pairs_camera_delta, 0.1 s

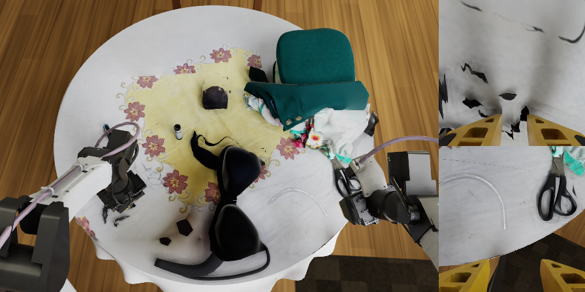R 302 121 781, -17 8 98, 92 -35 18, 39. L -233 143 919, 0 45 89, 74 -60 31, 18. Camera 904, 1 -45 -90

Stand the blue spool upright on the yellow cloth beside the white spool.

R: position x=+0 y=+0 z=+0 rotation rx=+0.1 ry=+0.1 rz=+0.0 grip=+1 | L: position x=+1 y=-7 z=-3 rotation rx=+0.2 ry=+0.2 rz=+0.2 grip=+1
